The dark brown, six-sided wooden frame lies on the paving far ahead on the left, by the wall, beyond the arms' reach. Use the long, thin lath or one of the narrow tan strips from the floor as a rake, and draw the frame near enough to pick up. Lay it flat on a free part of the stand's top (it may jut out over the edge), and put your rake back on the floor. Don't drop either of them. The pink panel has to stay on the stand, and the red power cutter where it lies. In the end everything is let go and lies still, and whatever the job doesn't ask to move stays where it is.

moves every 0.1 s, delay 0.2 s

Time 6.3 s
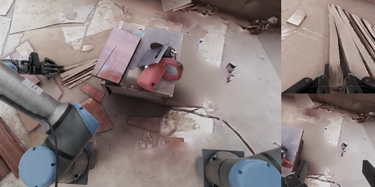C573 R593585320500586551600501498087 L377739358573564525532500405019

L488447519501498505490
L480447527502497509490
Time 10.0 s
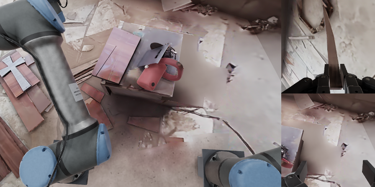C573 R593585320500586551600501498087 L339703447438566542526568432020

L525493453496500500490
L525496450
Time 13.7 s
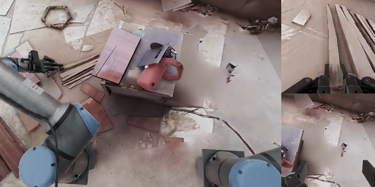C573 R593585320500586551600501498087 L376739360571565526534500406019

hold
L499500500500500500523
L499499500500500500523
L499487500500500500523
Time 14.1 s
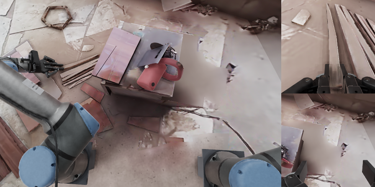C573 R593585320500586551600501498087 L376739360571565526534500406019

L500475500500500500515
L499460511498498503500
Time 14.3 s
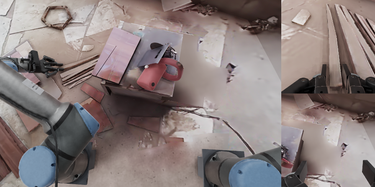C573 R593585320500586551600501498087 L376738360572565526534500406040

L498456522496495506500
L497468547490489513500
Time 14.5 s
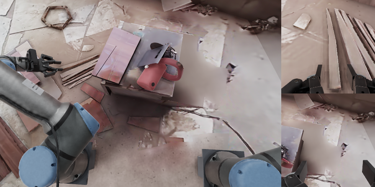C573 R593585320500586551600501498087 L376732361571565526535500406042

L495484564487485518500
L495497577484483522500
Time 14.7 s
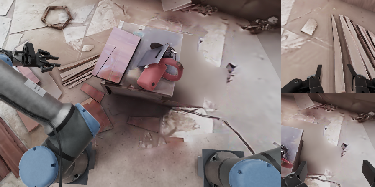C573 R593585320500586551600501498087 L375724367566571526540497408042

L494499576484483522500
L495502575484483521500
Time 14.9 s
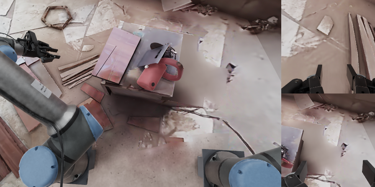C573 R593585320500586551600501498087 L374723381552582525550495414042

L495502576484482521500
L496501576484482521500
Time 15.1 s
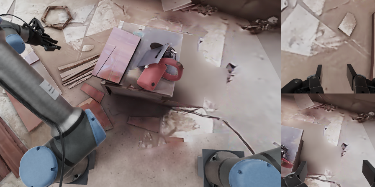C573 R593585320500586551600501498087 L372724394538590521560493420042

L496501575483482522500
L496506570486485519500
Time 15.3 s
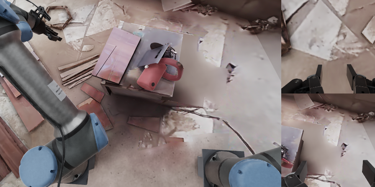C573 R593585320500586551600501498087 L371724408523596515570494428042

L497511566488487516500
L498521554493492509500
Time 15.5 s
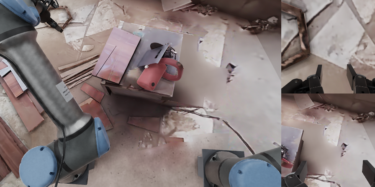C573 R593585320500586551600501498087 L370724422509599506577497437042

L499527547496496505500
L500530527
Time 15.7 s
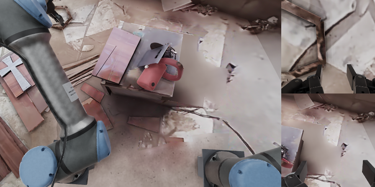C573 R593585320500586551600501498087 L369727433501600501582500442042

L502526515
L502515503
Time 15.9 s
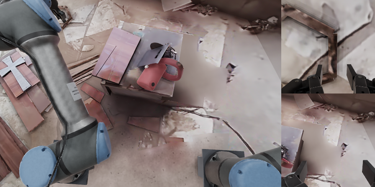C573 R593585320500586551600501498087 L368732439500600500582500443042

L502507502
hold
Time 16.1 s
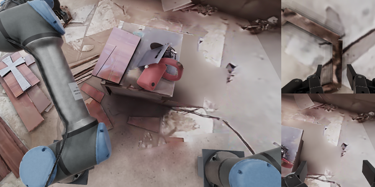C573 R593585320500586551600501498087 L369736440500600500582500443042

hold
hold
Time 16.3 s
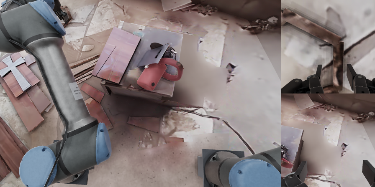C573 R593585320500586551600501498087 L369736440500600500582500443042

hold
hold
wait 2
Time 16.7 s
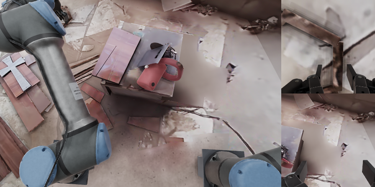C573 R593585320500586551600501498087 L369736440500600500582500443042

hold
L500501500
L501503500
L501504500
L502504500
L501503499
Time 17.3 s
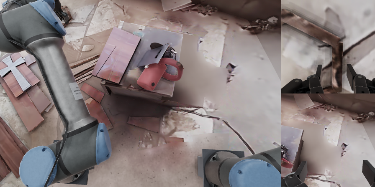C573 R593585320500586551600501498087 L369737440500600500582500443042

L501503499
L501503499
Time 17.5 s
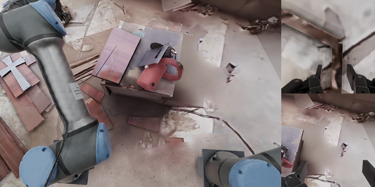C573 R593585320500586551600501498087 L369738440500600500582500443042

L501502500
L501503500
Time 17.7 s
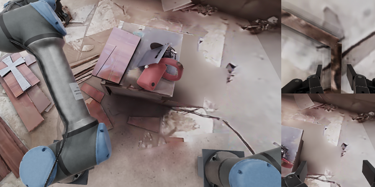C573 R593585320500586551600501498087 L370738439500600500582500443042

L501503500
L501503500
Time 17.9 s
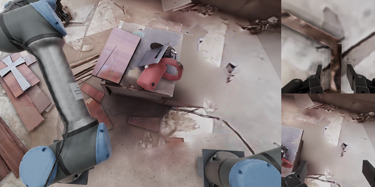C573 R593585320500586551600501498087 L370739439500600500582500443042

L501501500
L501502500
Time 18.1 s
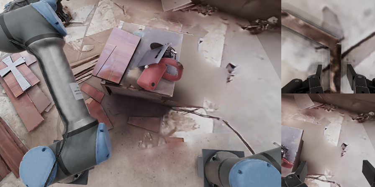C573 R593585320500586551600501498087 L370739439500600500582500443042

L500502500500499500500
L500502500
